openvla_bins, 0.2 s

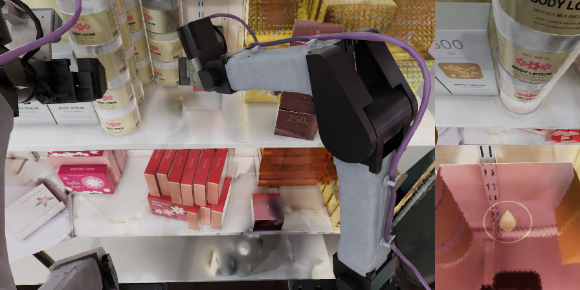R -17 -184 741, -1 -30 95, 100 -1 1, 91. L -254 -109 504, -2 -22 98, 100 -5 1, 93. Camera 498, 0 -67 -74

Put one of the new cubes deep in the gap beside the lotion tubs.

128 123 144 133 127 132 191 128 128 128 128 128 128 255
